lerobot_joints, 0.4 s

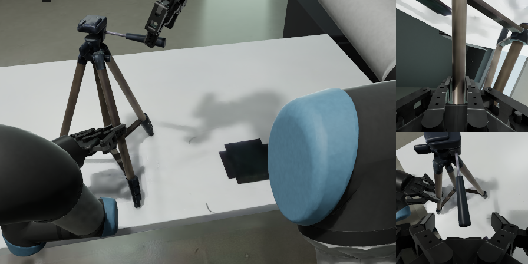R joints -174 -57 47 -93 -70 -51, 740 46 390, 17 36 -92, 87 -50 -3, 85. L joints -183 -43 102 -229 -138 167, 691 159 191, 62 -78 -11, 71 62 -35, 19. Camera -65 107 804, 75 -13 -64, -17 -99 0
{"right_j1.pos": -174.1, "right_j2.pos": -57.2, "right_j3.pos": 46.6, "right_j4.pos": -92.5, "right_j5.pos": -70.4, "right_j6.pos": -51.4, "right_grip.pos": 100, "left_j1.pos": -183.3, "left_j2.pos": -42.7, "left_j3.pos": 101.5, "left_j4.pos": -229.2, "left_j5.pos": -137.5, "left_j6.pos": 166.5, "left_grip.pos": 22}

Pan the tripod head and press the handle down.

{"right_j1.pos": -172.1, "right_j2.pos": -53.3, "right_j3.pos": 42.3, "right_j4.pos": -93.0, "right_j5.pos": -69.3, "right_j6.pos": -55.9, "right_grip.pos": 100, "left_j1.pos": -183.3, "left_j2.pos": -42.7, "left_j3.pos": 101.5, "left_j4.pos": -229.2, "left_j5.pos": -137.5, "left_j6.pos": 166.5, "left_grip.pos": 0}
